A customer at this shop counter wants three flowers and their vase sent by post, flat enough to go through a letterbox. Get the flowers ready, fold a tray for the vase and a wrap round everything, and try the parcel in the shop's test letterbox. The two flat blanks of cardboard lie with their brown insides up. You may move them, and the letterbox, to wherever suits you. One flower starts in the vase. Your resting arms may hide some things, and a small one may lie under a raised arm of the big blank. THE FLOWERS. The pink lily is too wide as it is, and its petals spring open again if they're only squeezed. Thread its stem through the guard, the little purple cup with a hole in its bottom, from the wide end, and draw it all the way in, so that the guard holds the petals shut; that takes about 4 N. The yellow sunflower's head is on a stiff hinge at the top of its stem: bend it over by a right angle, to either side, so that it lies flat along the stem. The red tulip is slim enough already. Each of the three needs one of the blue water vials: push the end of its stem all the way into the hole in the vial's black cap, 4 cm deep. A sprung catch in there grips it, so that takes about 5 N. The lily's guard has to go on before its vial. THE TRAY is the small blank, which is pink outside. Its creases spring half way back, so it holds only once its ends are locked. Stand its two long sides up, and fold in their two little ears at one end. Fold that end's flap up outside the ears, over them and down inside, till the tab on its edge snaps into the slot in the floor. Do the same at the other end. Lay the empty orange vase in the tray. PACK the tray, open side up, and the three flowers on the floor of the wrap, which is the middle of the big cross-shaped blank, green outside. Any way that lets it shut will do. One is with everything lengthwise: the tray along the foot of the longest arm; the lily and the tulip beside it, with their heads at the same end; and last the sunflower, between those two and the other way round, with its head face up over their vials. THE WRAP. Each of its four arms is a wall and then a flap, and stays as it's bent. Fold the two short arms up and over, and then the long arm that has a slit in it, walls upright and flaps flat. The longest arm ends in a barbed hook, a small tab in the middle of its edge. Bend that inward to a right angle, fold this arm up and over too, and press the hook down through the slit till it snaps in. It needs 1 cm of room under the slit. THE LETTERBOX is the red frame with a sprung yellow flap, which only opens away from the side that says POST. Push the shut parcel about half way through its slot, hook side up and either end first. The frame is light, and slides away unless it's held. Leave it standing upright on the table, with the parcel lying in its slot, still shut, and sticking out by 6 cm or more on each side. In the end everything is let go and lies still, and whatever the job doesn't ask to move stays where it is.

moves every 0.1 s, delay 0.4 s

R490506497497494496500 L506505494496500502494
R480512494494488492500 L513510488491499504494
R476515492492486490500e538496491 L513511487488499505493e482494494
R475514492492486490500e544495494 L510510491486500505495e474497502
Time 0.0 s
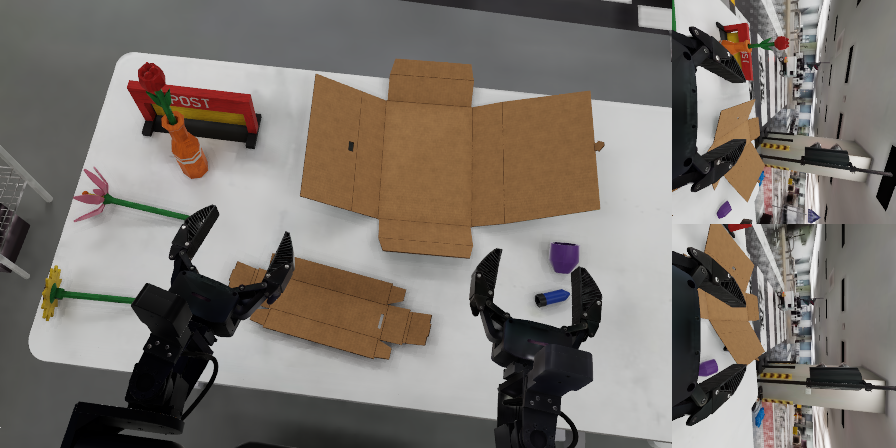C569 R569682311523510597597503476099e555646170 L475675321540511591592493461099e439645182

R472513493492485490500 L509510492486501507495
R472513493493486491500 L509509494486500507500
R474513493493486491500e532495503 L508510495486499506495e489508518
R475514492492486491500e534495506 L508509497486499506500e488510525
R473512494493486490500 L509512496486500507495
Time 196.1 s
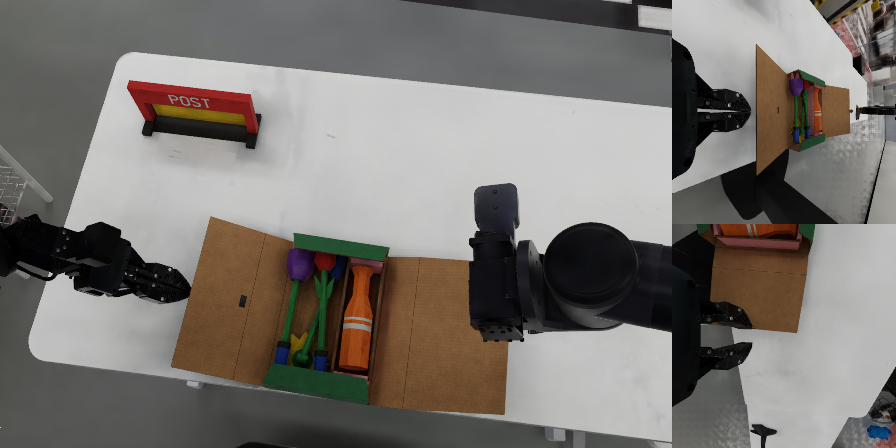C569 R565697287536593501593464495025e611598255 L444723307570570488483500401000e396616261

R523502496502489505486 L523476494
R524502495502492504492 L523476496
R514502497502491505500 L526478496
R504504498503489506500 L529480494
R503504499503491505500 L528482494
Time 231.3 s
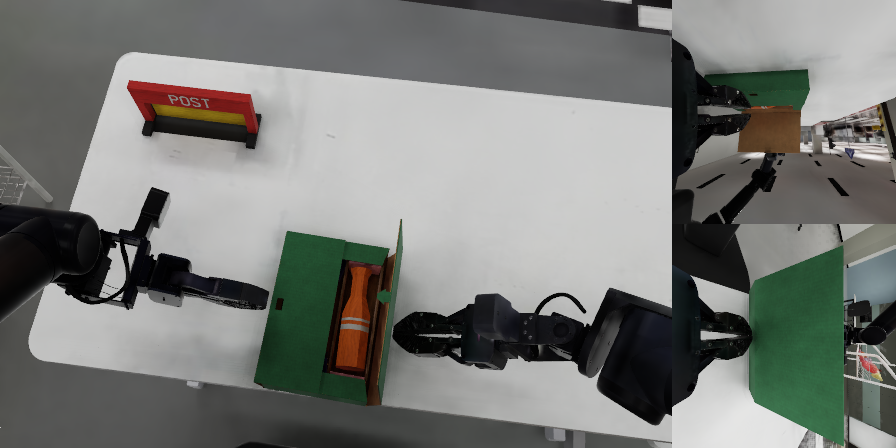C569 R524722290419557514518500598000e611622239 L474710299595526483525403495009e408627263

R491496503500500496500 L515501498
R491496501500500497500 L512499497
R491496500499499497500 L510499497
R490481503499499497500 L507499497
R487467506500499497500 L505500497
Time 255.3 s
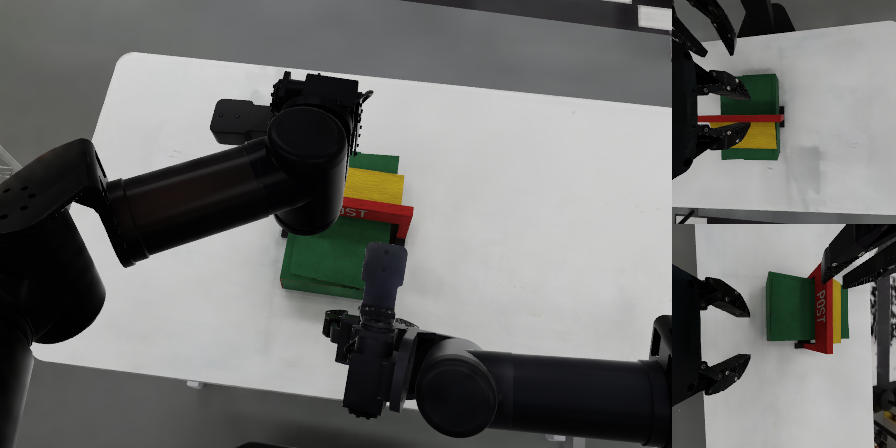C569 R514713292506593537599500483070e591631249 L495696335500600499517501599042e438618283

R503494496e505490507 L493494501
R503495495 L494495501
R503496495 L494495501
R503496495 L493495501
R503496495 L493495501
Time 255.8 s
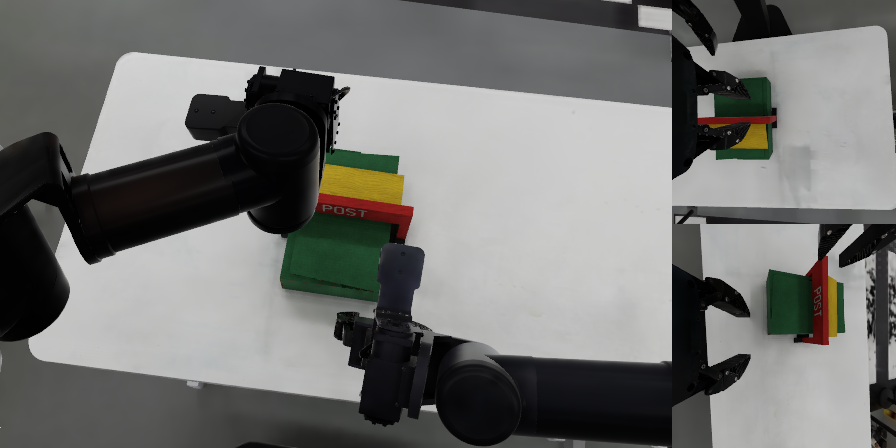C569 R518709291506593537598500482070e595628249 L488694335500600500517500599042e431615283

R501498496 L497496501
R499499497e500495505 L500497501
R499500497e500495505 L501498501
R498499497 L501498501
R497500497 L501498501
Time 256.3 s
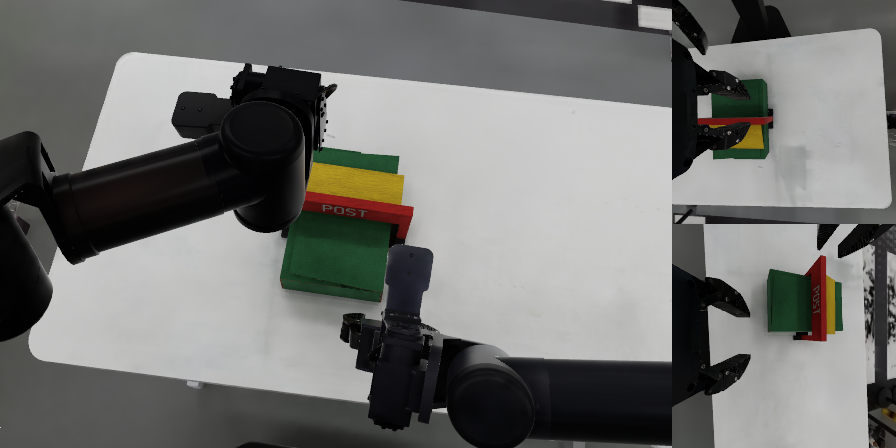C569 R519707290506593537598500483070e597626249 L485693335500600500517500599042e428615283

R497500497
R498500497
hold
hold
hold
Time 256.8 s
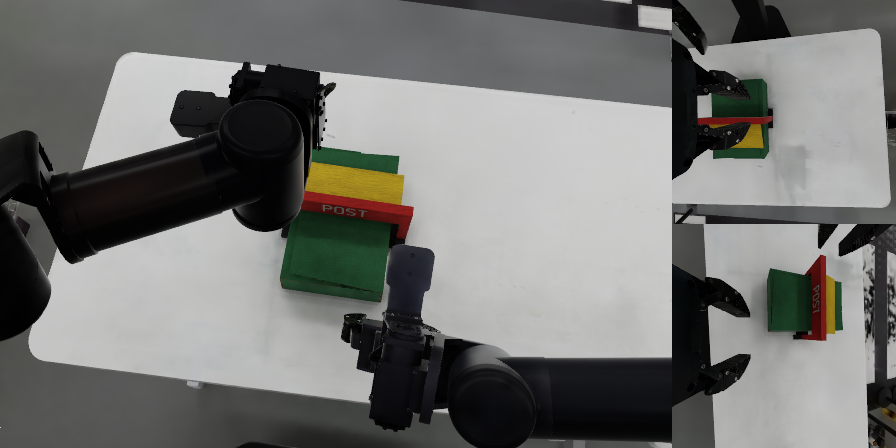C569 R520707290506593537598500483070e598625250 L485692335500600500517500599042e428615283

hold
hold
hold
hold
hold
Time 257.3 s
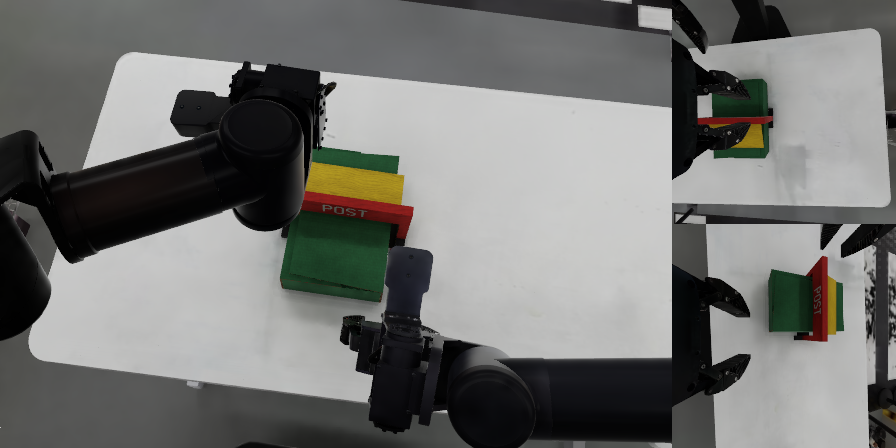C569 R519707289506593537599500483070e597625250 L485692335500600500517500599042e428614283

hold
hold
hold
hold
hold
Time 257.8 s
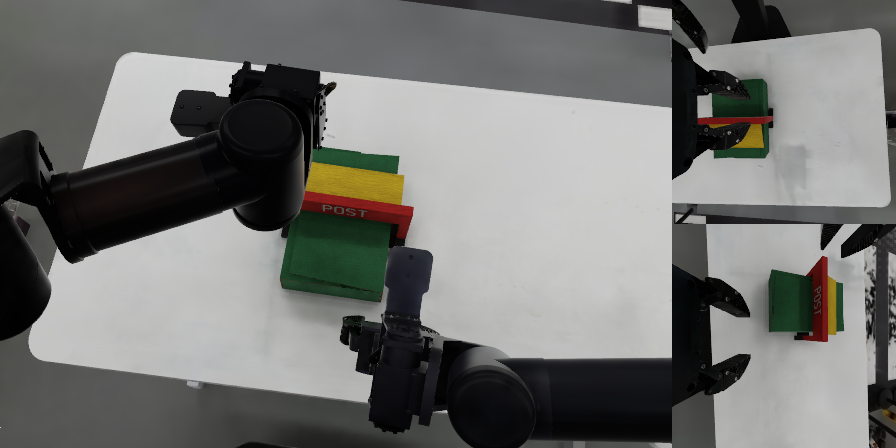C569 R519707289506593537599500483070e597625250 L485692335500600500517500599042e428614283

hold
hold
hold
hold
hold
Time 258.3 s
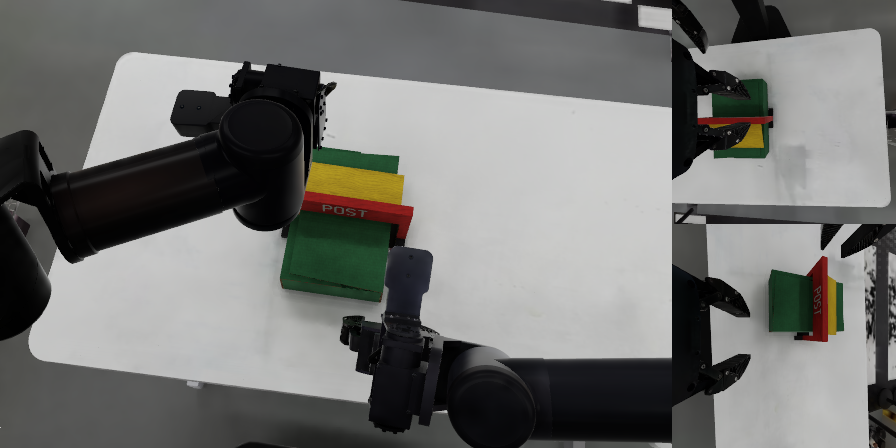C569 R519707289506593537599500483070e597625250 L485692335500600500517500599042e428614283

done
